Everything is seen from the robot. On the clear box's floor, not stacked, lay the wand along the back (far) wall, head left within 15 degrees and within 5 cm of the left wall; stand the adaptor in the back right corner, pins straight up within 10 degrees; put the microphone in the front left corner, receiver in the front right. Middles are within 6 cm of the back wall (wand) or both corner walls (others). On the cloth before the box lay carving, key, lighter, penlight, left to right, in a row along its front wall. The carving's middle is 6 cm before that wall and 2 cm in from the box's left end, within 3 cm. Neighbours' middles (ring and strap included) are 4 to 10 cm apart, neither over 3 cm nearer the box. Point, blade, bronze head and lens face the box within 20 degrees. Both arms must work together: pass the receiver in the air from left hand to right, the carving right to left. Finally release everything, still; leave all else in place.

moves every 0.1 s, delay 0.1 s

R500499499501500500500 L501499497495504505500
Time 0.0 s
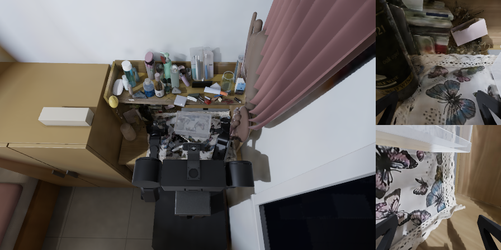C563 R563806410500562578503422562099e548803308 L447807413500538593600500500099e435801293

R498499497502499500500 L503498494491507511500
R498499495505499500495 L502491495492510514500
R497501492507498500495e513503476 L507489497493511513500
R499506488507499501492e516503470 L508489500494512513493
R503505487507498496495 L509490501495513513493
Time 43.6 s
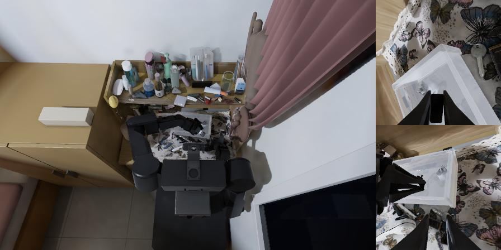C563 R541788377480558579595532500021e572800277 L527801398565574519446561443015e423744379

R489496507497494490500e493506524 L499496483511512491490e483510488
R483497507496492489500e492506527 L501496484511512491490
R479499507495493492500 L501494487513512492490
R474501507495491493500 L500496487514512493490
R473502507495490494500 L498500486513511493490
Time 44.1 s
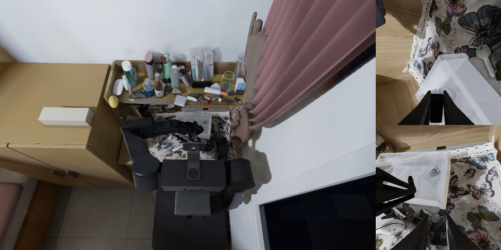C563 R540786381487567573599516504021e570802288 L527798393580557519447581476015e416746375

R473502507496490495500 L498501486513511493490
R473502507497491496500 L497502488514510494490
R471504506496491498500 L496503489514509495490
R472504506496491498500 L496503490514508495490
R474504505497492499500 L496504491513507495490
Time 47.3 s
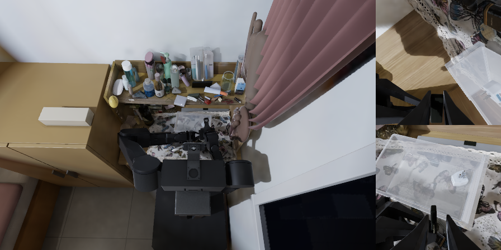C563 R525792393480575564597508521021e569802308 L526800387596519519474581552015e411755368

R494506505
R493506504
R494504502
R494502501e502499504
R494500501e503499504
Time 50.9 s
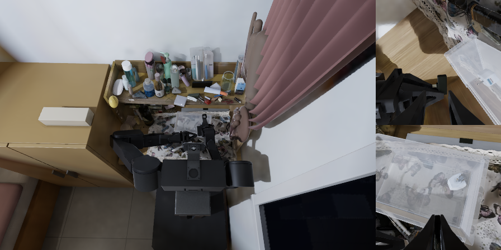C563 R525797401489580560599504514007e566802316 L516798384597515520476581553028e403753363

R510520525503510495494 L501509500500499500500
R507521522501508496494 L501510500
R507523514495510498494 L500510498
R511523510492515499494 L499507499
R506515508494510500494 L498507500
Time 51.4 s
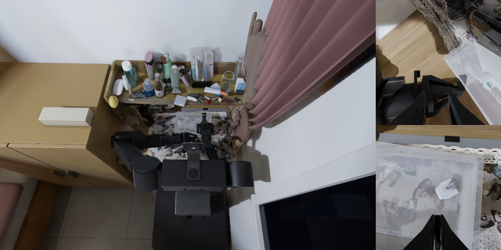C563 R527807407504581558600497498007e562801319 L516799384597515521476581554028e404754363

R508513508491508501494 L498506500
R514514508487511501494e494495518 L498506500
R513508511492510501494e495496516 L499505499
R512507510496507500494 L500503499
R511510505496507501494
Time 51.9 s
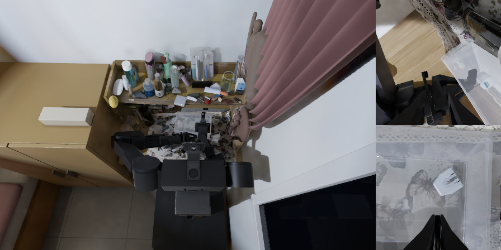C563 R527813408508589546599496491007e558800323 L516800385596515521475581553028e404754363

R511511506495506501494
R511508507496506501494
R511505507498506501494
R510505506499506502494
R510505506499505502494e503499504
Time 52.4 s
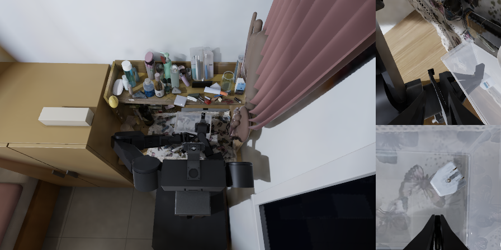C563 R527818408510591541599495488007e557800324 L516800385597515521475581553028e404754363

R511507505499505502494e505499504
R510505506499503500494
R510503505
R509500505
R509499505501502500514
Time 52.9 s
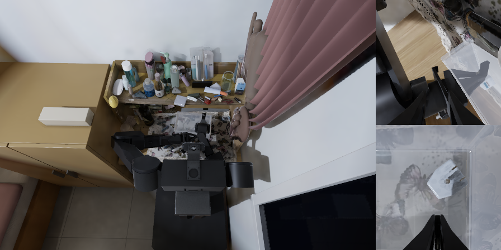C563 R528820408509592539599496485007e557800324 L516800385597515521475581553028e404754363

R509499505501502500512
R509499504500502500510
R508499504
R507498504
R505499503
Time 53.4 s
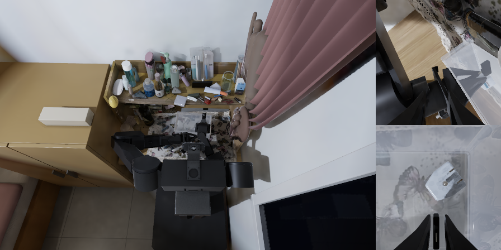C563 R528820409510591540599496485017e558800324 L516800385597515521475581553028e404754363

R505500502
R505500502
R505500501
R503500500
hold
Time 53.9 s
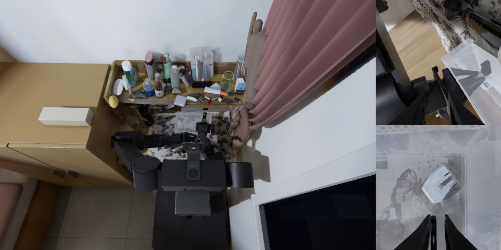C563 R530820409510591540599496484017e558800325 L516800385597515521475581553028e404754363

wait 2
R499493500 L497499499502501507500
R498486500501500501500 L494498497505503514500
R494475502505498503500 L496488492506508514500
R490467503509496505500 L496481495507509513500
R486466502513493507511 L497488497505507510505
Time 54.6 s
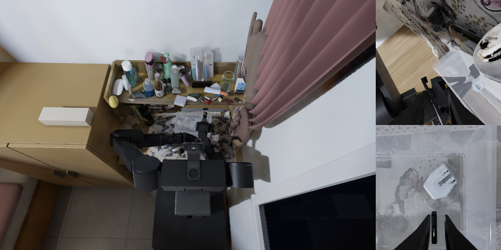C563 R528814409506591541599500485017e559800324 L514803384592535518462570560028e403750365

R484468500515491509511 L500493493502506505505
R498471488512493504514 L496500493502508507507
R511476475509495500508 L492502494503510510505
R512481478507496498500 L492497500503507508500
R514483478505498496505 L491496500503507508500
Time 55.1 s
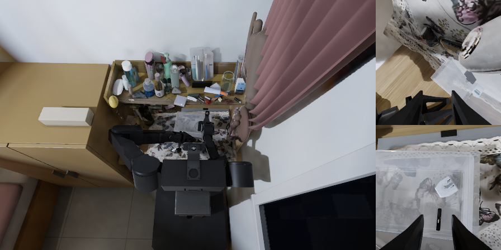C563 R531802405497582557600508494034e564801319 L512805382588547508460564566036e404743368

R516483477503499495505 L489499497502509510500
R518486476502499495500 L489497498502508509500
R519487476503500494500 L488496500503508509500
R522486476504500494500 L487498497503509511500
R518490478503500496500 L489497498503508509500
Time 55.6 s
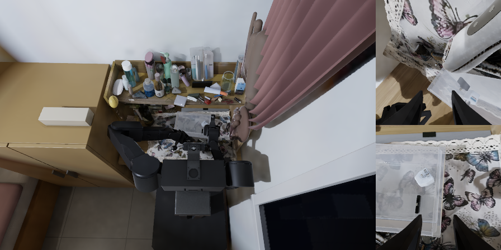C563 R541796396505580560600498495038e571801311 L506809380577563497458554573036e404737371

R523490480506504497506e496504466 L490495496504509509505
R523489480508503497506e501502464 L487498494504511512505e500484505
R523492477510503499505 L486497494504513513500
R520493481512502499500 L487496495504512512500
R514496485507501498500 L494493497503508507500
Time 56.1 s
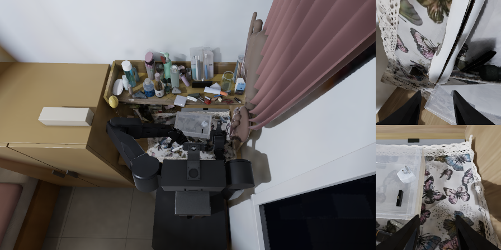C563 R552793388512570571599493490045e573802295 L498812379560579489461541582040e405731374

R511498488509501500500e502497467 L495493495503508507500
R510496491514500501500e502495462 L491497493504510511500
R508503485507501502500 L495494495504508507500
R506502489507500501500 L498492495503508506500
R507496494511500501500 L494495494502509508500
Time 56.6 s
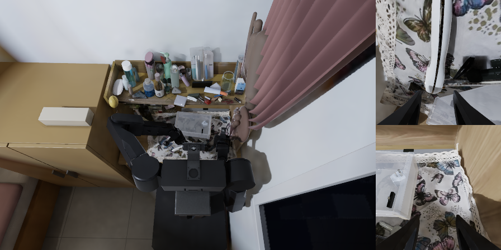C563 R556792385512556582599496488045e576800280 L494813377546588486465532588040e408727376

R509501490508501501500 L495495495503509507500e502496502
R505503490505500501500 L497494497503506505500e498500499
R505500493507500500500 L500493495500505503500
R506500493509500500500 L497496491500507506500
R507505491508500500500 L496497494501508507500
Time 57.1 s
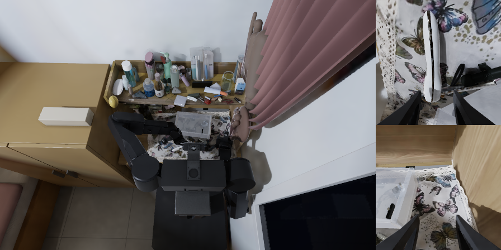C563 R559790383512540591599499488045e579797272 L490813377533593484471526592040e409725378

R505506492505500500500 L498496494501508505500
R503508495 L500493499502505502500e499498500
R501505497 L500493500e496500498
R500503498 L503493499
R500503498 L502496495
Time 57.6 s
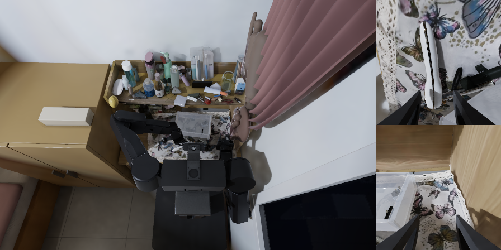C563 R561791382512536593599500488045e580795268 L489813377526595484475522594040e411725379

R500503498 L501496495
R500503498 L501497495
R500503498 L500498498
hold
hold
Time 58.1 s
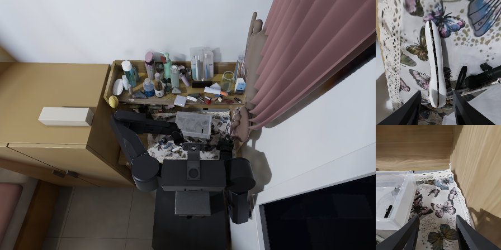C563 R561792381512536592599500488045e580795267 L490812375527595484476523594040e411725379

hold
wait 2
L503508498
L506514496
L504514496
L504514498
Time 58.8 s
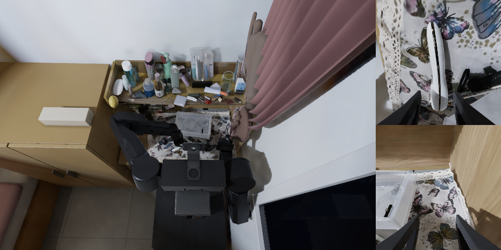C563 R561792381512536592599500488045e580795267 L491815373528594483477524594040e411728378

L504514503e505514500
L503516502500499502500e505516499
L503512502
L503508507
L503509508
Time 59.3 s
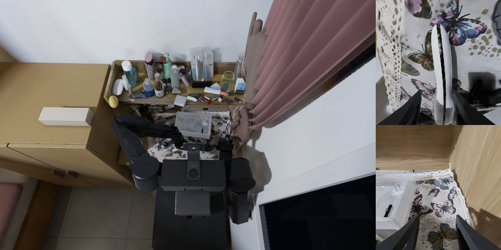C563 R561792381512536592599500488045e580795267 L492819371527594482477525594040e412732378

L503511506
L501509504
L501508505
L501509505
L501509504e502508499
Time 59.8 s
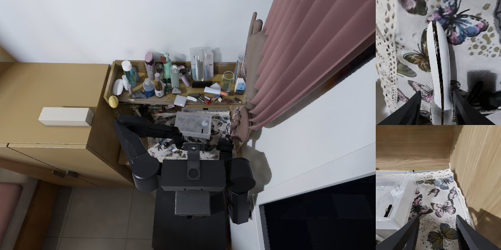C563 R561792381512536592599500488045e580795267 L493821372528595483477524594040e413734378

L500507504e501507499
L501505505
L499503507
L499503507
L499503507
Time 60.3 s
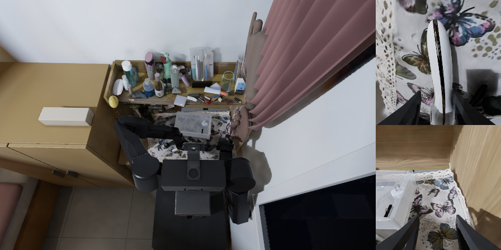C563 R561792381512536592599500488045e580795267 L493822372527595483476524594040e414735378

L500502506501499500470
L501501503501499500470
L501501501500500500483
L501500499500500500488
L500501500500500500488
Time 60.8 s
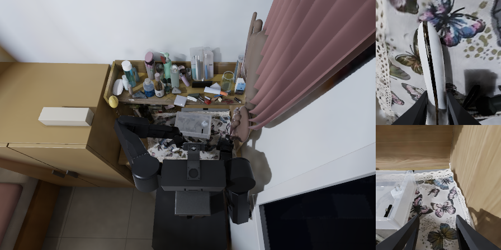C563 R561792381512536592599500488045e580795267 L493823373527595484475523594023e413735378

L500500499500500500488
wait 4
L500496499
L500492499
L500483500
L501474500
L504459502500498498490
L503450507500494498490
L504451512500488497490
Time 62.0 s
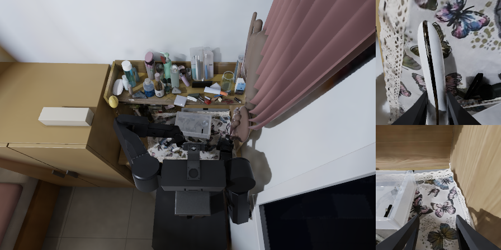C563 R561792381512536592599500488045e580795267 L493813373526595482470525592023e412732378

L506457513499484496490
L506467513498483495490
L505474515498483495490
L505481515497483495490
L506486514496482494490
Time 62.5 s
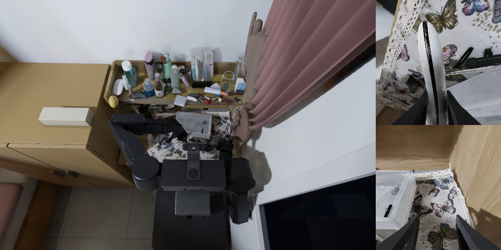C563 R561792381512536592599500488045e580795267 L496800380536593487444532576023e407728376

L505490514495482494490
L503495512494482495490
L503496516495481496490
L503496518495481496490
L504496518495481496490
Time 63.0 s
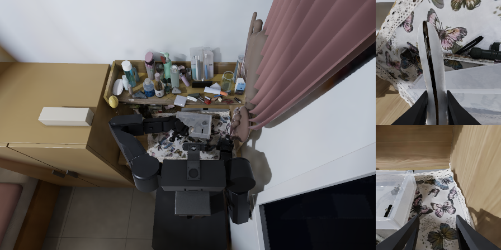C563 R561792381512536592599500488045e580795267 L499797387546588493425543551023e406733374

L504497518495481496490
L506497517496481497490
L509496516497481497490
L510495514498482497490
L509496513498481497490
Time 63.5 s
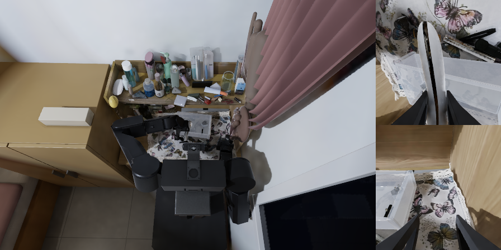C563 R561792381512536592599500488045e580795267 L501797395550587505414548519023e408740372

L509496512499481498490
L509497511501481498490
L511496510502482498490
L511496508501483498490
L511497508501483497490
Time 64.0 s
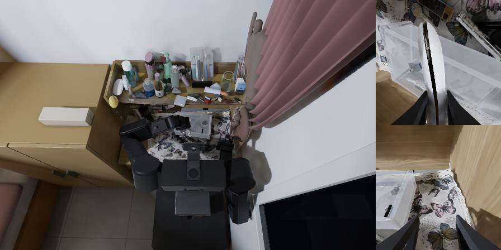C563 R561792381512536592599500488045e580795267 L503797402543587524412547488023e415754370

L509498509500482497490
L506502509498481498490
L506504511497481498490
L505505513497481498490
L502507514496480499490
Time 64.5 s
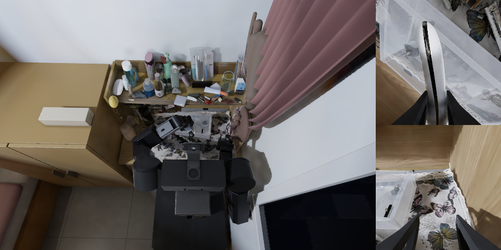C563 R561792381512536592599500488045e580795267 L507799405535587535422548460023e427770365

L491508525497478503490
L492511522494479501490
L494513519495479501490
L497516512493480500490
L497518513492480501490e518508497
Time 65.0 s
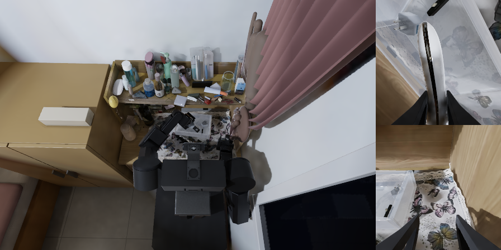C563 R561792381512536592599500488045e580795267 L504803414517590541439542433023e435776363

L497516514492480501490e510498505
L490517516495481505490
L494514516496482504490
L499512516497482502490e507491511
L497513516498481502490e504490511
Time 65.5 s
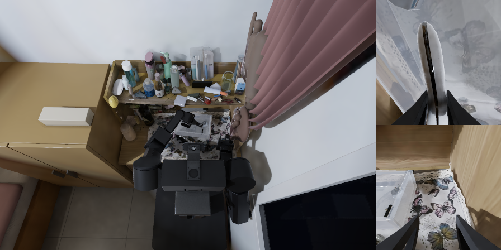C563 R561792381512536592599500488045e580795267 L503812420501594535468533411023e442778362

L493506513499490504490
L493505512500493503490
L494505513501492503490
L497505511501492502490
L501502510501494501490
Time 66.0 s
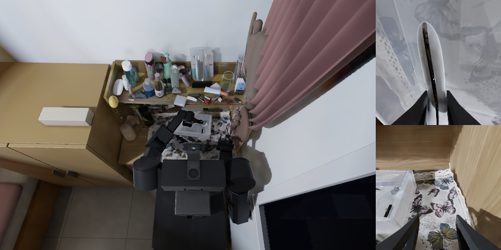C563 R561792381512536592599500488045e580795267 L500819423489594533482531406023e444777363

L501500508501496501490e501492508
L499501507501497501490e499492508
L498500508
L496501508501498501490
L495501508501497501490
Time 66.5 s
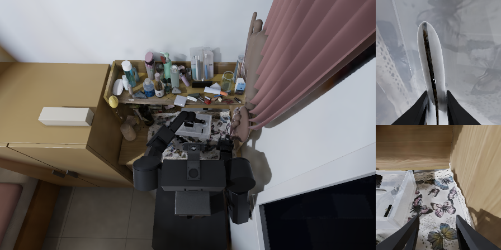C563 R561792381512536592599500488045e580795267 L501821424489594532485531406023e445777364

L495501507
L495501505
L495501504500499502518
L495501504500499502518
L495500504500500501514
